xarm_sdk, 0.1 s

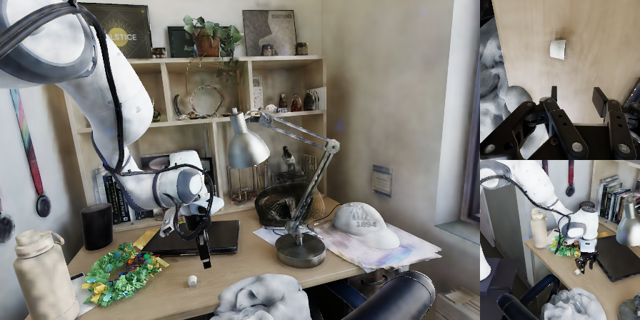R 591 2 60, 4 -7 -100, 80 60 -1, 50. Camera 59 -393 489, 89 42 -19, 42 -91 -7
arm.set_servo_cartesian([591.2, 2.0, 59.8, -179.2, 4.6, 126.6])
arm.set_gripper_position(486)

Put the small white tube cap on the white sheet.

arm.set_servo_cartesian([544.8, 26.5, 49.1, -180.0, -0.1, 124.1])
arm.set_gripper_position(490)
